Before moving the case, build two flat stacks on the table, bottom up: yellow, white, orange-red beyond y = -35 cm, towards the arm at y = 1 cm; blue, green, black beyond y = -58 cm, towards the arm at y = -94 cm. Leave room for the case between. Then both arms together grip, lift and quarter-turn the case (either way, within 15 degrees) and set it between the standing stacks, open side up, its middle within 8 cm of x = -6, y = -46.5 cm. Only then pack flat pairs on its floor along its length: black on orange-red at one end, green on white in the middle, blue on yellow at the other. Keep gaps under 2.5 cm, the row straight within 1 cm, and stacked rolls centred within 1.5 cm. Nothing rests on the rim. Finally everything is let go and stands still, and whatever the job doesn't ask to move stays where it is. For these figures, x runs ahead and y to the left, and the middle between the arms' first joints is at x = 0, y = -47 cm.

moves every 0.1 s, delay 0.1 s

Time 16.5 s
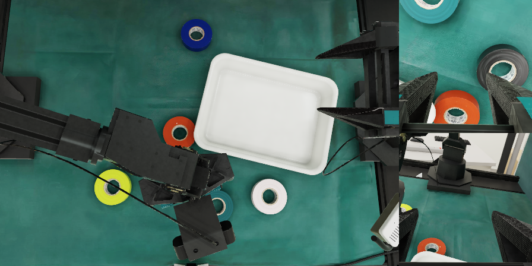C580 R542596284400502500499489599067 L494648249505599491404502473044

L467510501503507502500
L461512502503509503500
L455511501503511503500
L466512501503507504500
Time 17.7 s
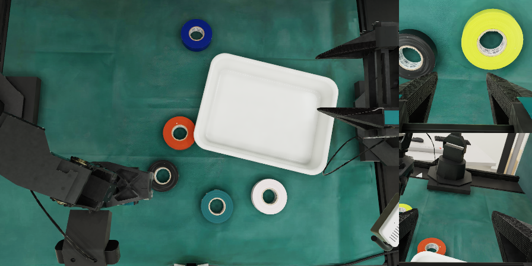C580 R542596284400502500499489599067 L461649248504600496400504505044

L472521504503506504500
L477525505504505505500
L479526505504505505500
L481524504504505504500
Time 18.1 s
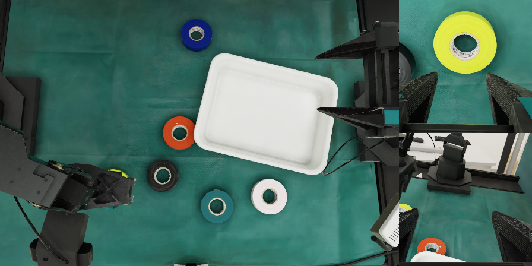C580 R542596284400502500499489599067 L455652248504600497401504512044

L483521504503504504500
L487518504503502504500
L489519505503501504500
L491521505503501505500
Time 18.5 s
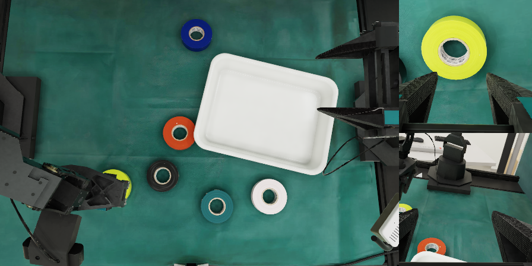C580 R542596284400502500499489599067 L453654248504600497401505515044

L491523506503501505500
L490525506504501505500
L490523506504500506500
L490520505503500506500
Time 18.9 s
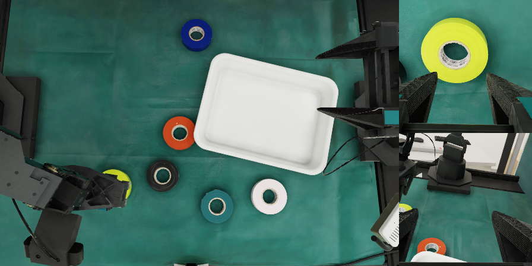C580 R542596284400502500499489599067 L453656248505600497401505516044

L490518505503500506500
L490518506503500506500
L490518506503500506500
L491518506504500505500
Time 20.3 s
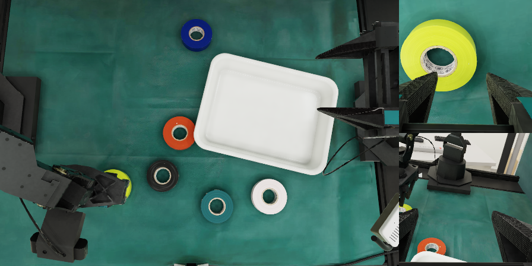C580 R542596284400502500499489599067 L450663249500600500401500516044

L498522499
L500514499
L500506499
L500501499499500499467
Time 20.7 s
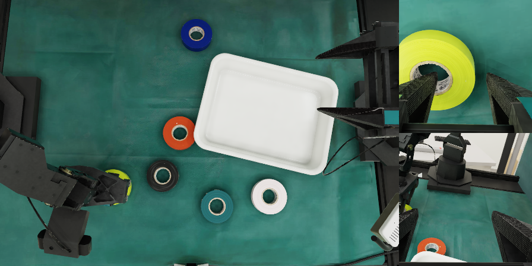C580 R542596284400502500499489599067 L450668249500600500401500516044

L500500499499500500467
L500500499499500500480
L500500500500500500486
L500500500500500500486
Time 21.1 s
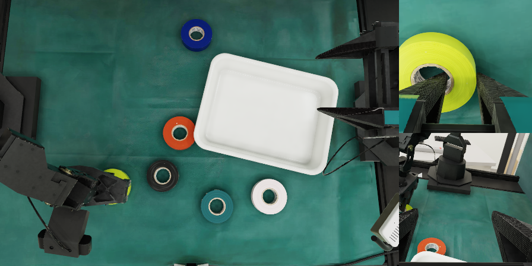C580 R542596284400502500499489599067 L449668249500600500401500515025

L500500500500500500486
L503488498499500499490
L505477498499500497490
L504472510498500497490
L504472524499500497490
L503479527
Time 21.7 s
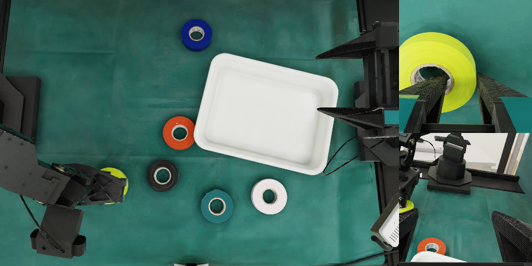C580 R542596284400502500499489599067 L449662252501600499401501517025

L498489532
L495496536500500500490
L494499540
L497500532
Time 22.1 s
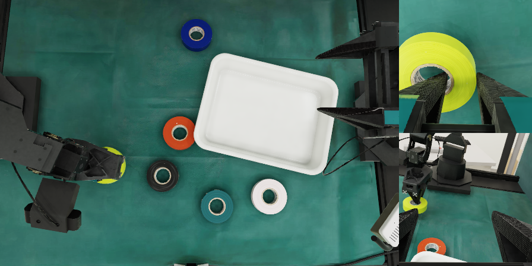C580 R542596284400502500499489599067 L447660264500600499401500517025

L498501526
L498502523
L498502522
L499502519
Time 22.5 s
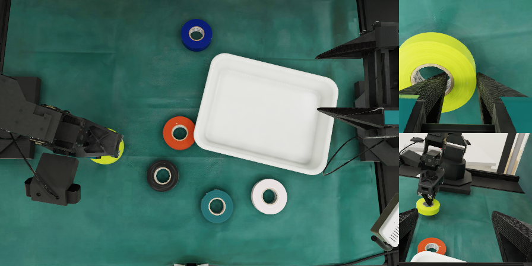C580 R542596284400502500499489599067 L446661272500600499401500516025

L499502515
L500501511
L501503508
L501505505
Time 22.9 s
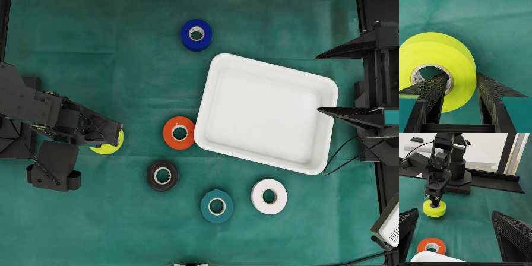C580 R542596284400502500499489599067 L446662276501600499401501516025

L501506504
L500508503
L500509503
L500506503
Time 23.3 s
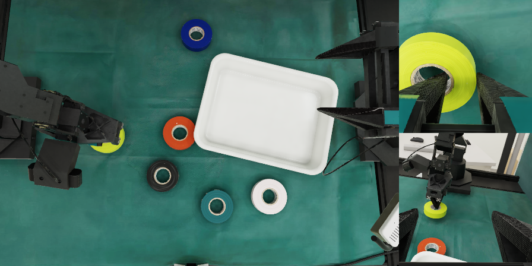C580 R542596284400502500499489599067 L446664277502600499401502516025

L500503503
L500502502
L500501502
L500501502
L500501502
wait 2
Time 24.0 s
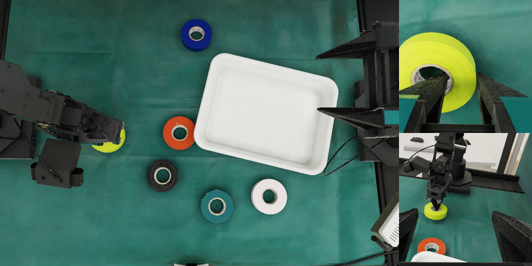C580 R542596284400502500499489599067 L446665277501600499401501515025

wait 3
L500506500501500501490
L501513500502501501490
L501510500
L501504499
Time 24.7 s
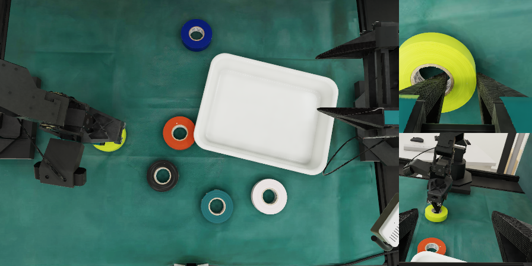C580 R542596284400502500499489599067 L446668278500600501401500516025

L500501498500500500514
L499500498500500500514
L500500498500499500510
L499500498
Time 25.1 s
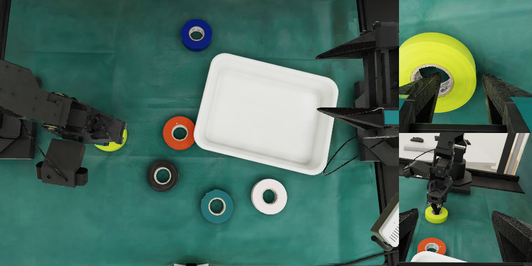C580 R542596284400502500499489599067 L446668278500600501401500516037

L500500498
hold
L502489499500500499500
L504479499
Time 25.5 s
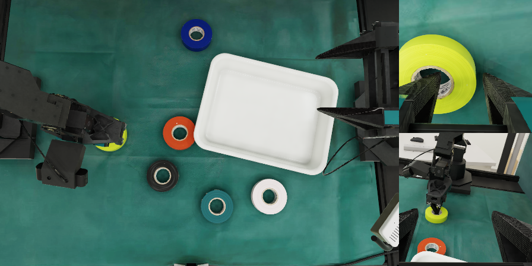C580 R542596284400502500499489599067 L446668278499600501401499516037

L513464496497496497506
L522453493494492496506
L532460489493489496500
L537472488494488496500
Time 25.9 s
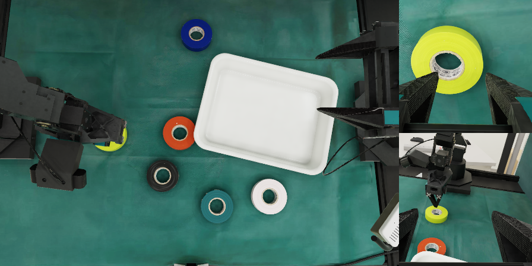C580 R542596284400502500499489599067 L450656275501600497400501510042

L541479487494489497500
L529487491496493498500
L530492490495493498500
L536494488495491498500
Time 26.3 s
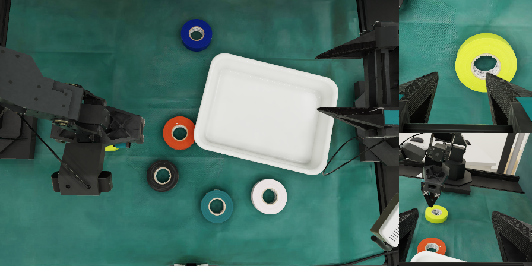C580 R542596284400502500499489599067 L461652271503600491400503499043

L543494485494490497500
L530494490496493498500
L531495490496493497500
L536495487495492497500
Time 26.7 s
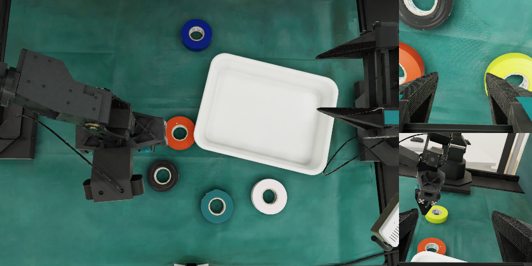C580 R542596284400502500499489599067 L471652267505599487401503489042

L542495484494491497500
L531494488495494497500
L531493488495493497500
L537493486495492497500
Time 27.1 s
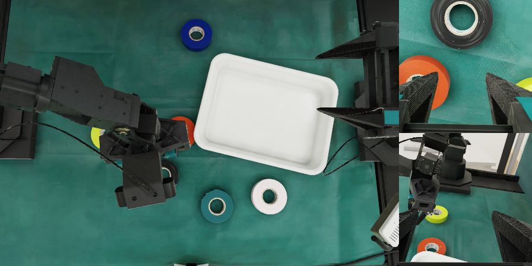C580 R542596284400502500499489599067 L482652263507598482402503480042

L544493484494490497500
L531493487496494497500
L531492487495494496500
L536492485495492496500
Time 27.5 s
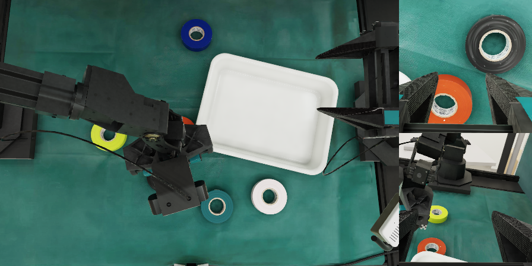C580 R542596284400502500499489599067 L492653259509597479404502471042

L543491483494491496500
L531491488495494496500
L532490487495494496500
L538489486495492496500
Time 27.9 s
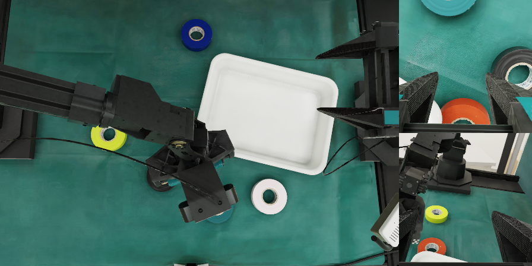C580 R542596284400502500499489599067 L503654255512596475407502462043

L543489483494491496500
L531488487495494496500
L531488487495494496500
L537488485495492495500
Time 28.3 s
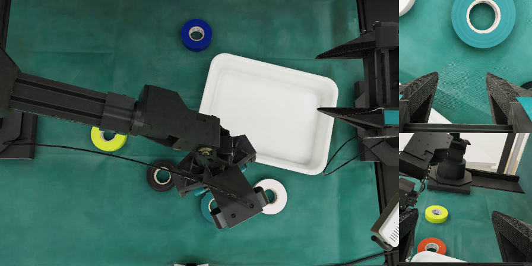C580 R542596284400502500499489599067 L514654251515595471411500454043

L542488483494491495500
L532487486495494495500
L529488489496495495500
L527489490496495495500
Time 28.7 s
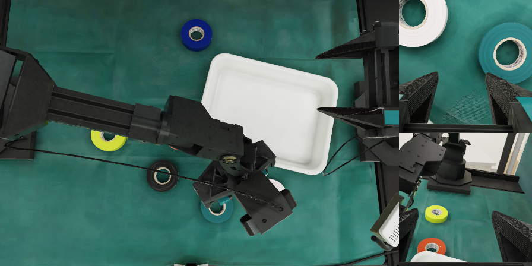C580 R542596284400502500499489599067 L524656246519593469416499446043

L526489490496495495500
L523489490496496496500
L520487492496496496500
L516485494497497496500
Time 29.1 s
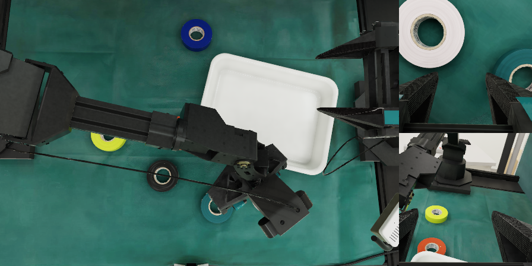C580 R542596284400502500499489599067 L530658244521592467419497441043

L513485495498498495500
L511486495498499495500
L510489494498499495500
L510489495498499495500
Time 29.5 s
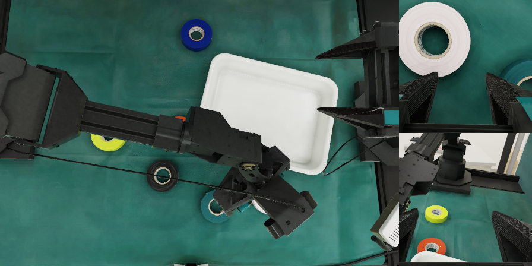C580 R542596284400502500499489599067 L532660243522592467420497440043

L511488495498499495500
L510486495498500495500
L509483496498499495500
L508481497499500495500
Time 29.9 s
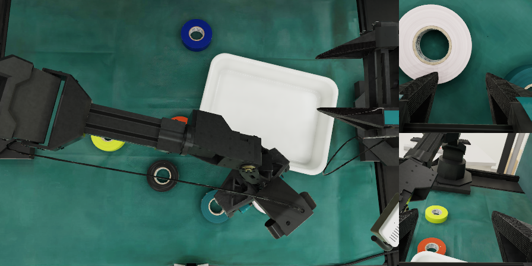C580 R542596284400502500499489599067 L533662243522592466421497439043

L508481498499500496500
L507481497499500496500
L507481498498500496500
L506483498499500496500
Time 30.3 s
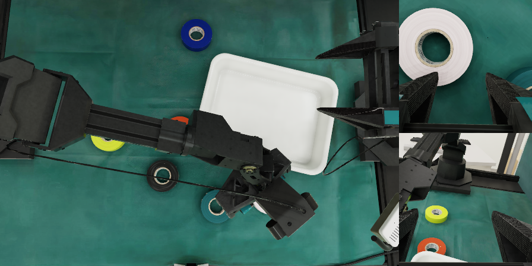C580 R542596284400502500499489599067 L533662242523591466421497439043

L505484499499500496500
L504487500
L503489500
L501493500
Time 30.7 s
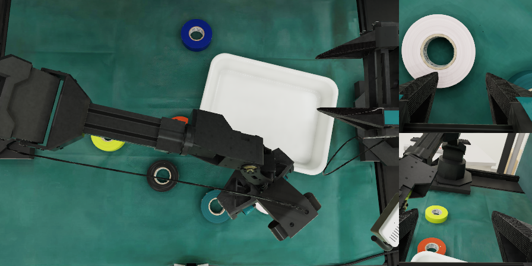C580 R542596284400502500499489599067 L535659242525590466421499439043

L500496500
L500498500
hold
L498502500
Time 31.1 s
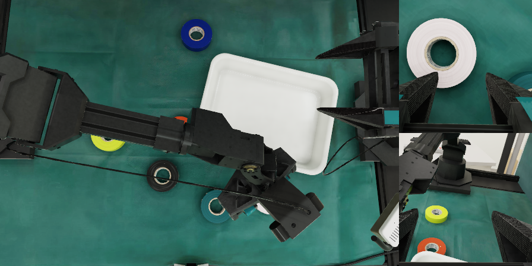C580 R542596284400502500499489599067 L535657242526590465421500439043

L499502500
L499502500
hold
hold
L499502500
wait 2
R498500501499500499475 L501508496
R497501502498501498475 L504516492
R493500503497501496487 L506529487
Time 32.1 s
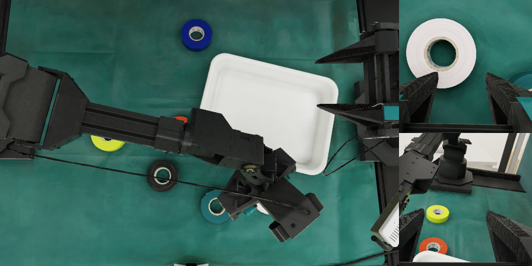C580 R541597284400504500499491600044 L535658241527590465421500439043

R490498505496502496500 L509541485
R486497507494503494500 L507533489
R484497508493504493500 L504520496
R481497510491505491500 L502511500
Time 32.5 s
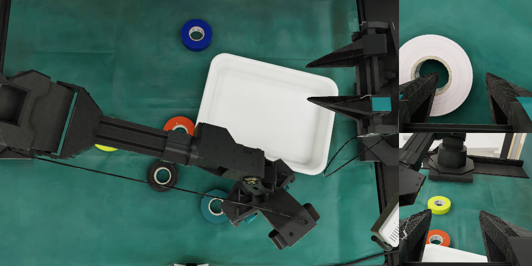C580 R538599286401512502502497600043 L537666237526590465420500440043

R479498512489505490500 L502508501
R477500514487507489500 L502509502
R475501516486508488500 L502509502
R475502517486508488500 L501507502
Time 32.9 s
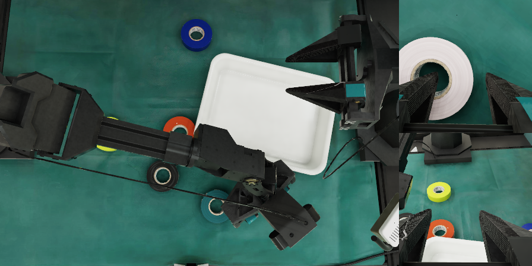C580 R530601290404529507510512599043 L537667237526590465420500440043

R475503517486509488500 L500504501
R476504518486510488500 L500503502
R477504519487510488500
R479505519488510488500 L499502500
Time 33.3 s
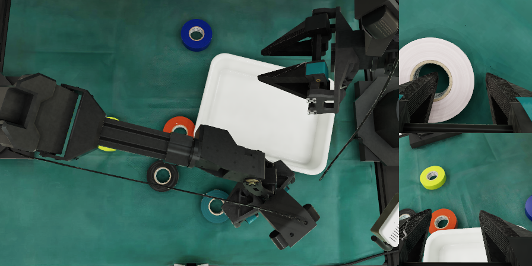C580 R522606295412546510526528593043 L538667237526590465420500440043

R479505519488511488500 L499502501
R480505519488512489500 L499502501500499501468
R481506520489512489500 L499502501500499501468
R483506521489512489500 L500501501500499500480
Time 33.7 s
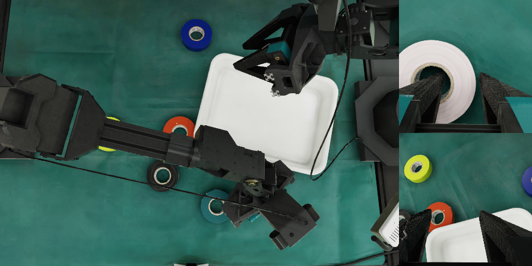C580 R516612301423563513545537581043 L538668237526590465421500439026

R484507522489512489500 L500500501500500500485
R486506520490512491500 L501486500500500499485
R488505518491511492500 L503470500499500498485
R490502515493509494500 L504461500499500497490
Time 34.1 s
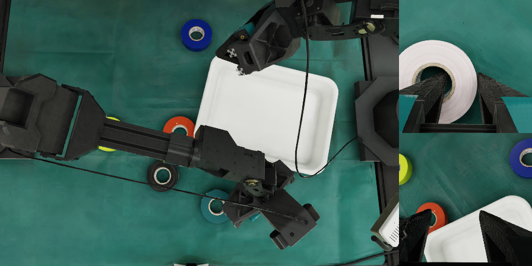C580 R511618308436576514562540568043 L537667237525590465421499439026

R491501515494509495500 L498451503499501495490
R492502515494509494500 L490444506499502495490
R492501515494509495500 L485444507499503495490
R493503516494509494500 L476458512499503497490
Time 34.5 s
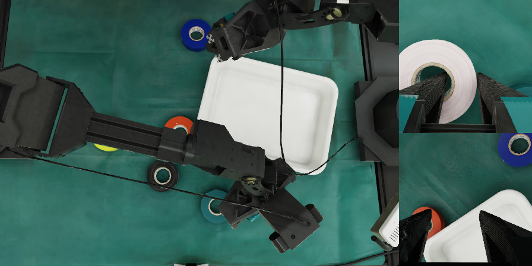C580 R509623312446583514573539556043 L533656238525590465420500440026

R494502516495510495500 L469469514499503497490
R494503515495510495500 L465473516499503497490
R495497511498506497500 L477478511499501497490
R496498511497506497500 L475484511499501498490
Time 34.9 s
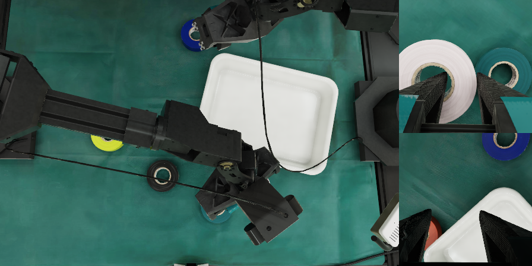C580 R508628316456589513583535544043 L523650243525590464418500443026

R496499513497507496500 L469490512499502499490
R495502516496509495500 L463490514499503498490
R496498513497507497500 L474490511
R497499512498507497500 L474492511499502498490
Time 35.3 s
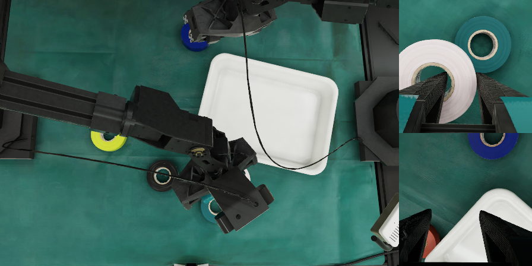C580 R507633320464593511589531534043 L512650247524590463416500445025

R496500513497508497500 L468495513500503499490
R497504514496509495500 L463495515
R498499512498507498500 L473495512
R498499512498507498500 L472496511499501500490
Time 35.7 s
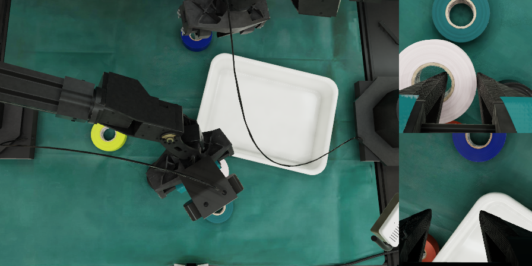C580 R506638323472596509594525522043 L502650251523590463415500448025

R498501513497508496500 L467498513499503500490
R497504515497510495500 L461499515499503500490
R498499512498507497500 L472498511
R499501511498507497500 L472500511500501500490
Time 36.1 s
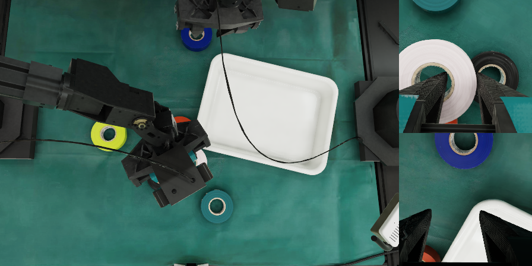C580 R506643326481598506598518511043 L491651256522590462413500450025

R499503512498508497500 L467501512500502500490
R500506515497510496500 L460502515500503501490
R499500512499507497500 L471501512
R499499511499506498500 L471501511499502500490
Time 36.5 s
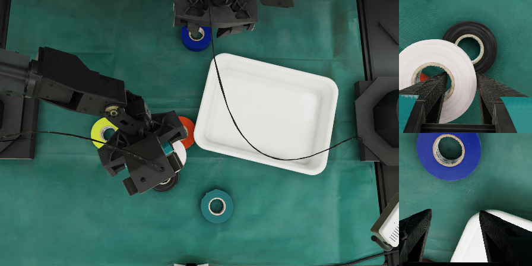C580 R507649329489599503599511500043 L480651260520590462412500453025

R498501511499507498500 L466502512
R499504512499508497500 L460503515499502501490
R500499511500506498500 L471502511
R499497509500504499500 L471503511500502501490
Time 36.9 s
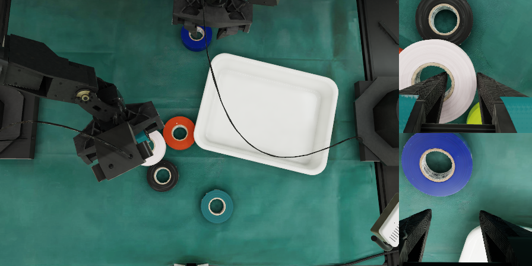C580 R508655331495600501600505492043 L469651265520590461411501455025

R499498509500504499500 L464505511500503501490
R500500510499506498500 L458505514499503502490
R499495509500505499500 L470505510
R498493508 L474508508
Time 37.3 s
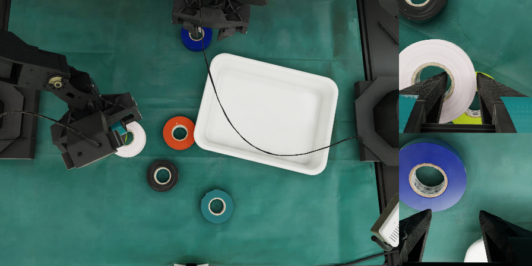C580 R509659333500600498599499486043 L459652269519590461409501458025

R498492507501502501500 L473511507499502502490
R497492506 L473512508
R498491507502502502500 L476511507
R498490506501502501500 L480509505
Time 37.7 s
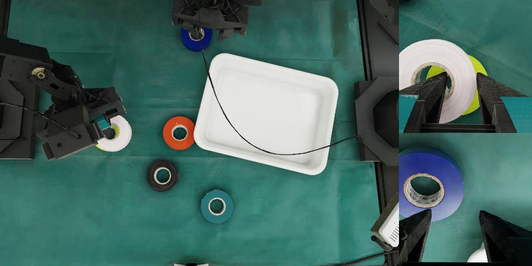C580 R509662333502600498599498484043 L451654272519590461408502460025

R497489506 L484508503499501503490
R497489505 L489510501
R497489505502500503500 L492512500
R497488504502500503500 L492514499
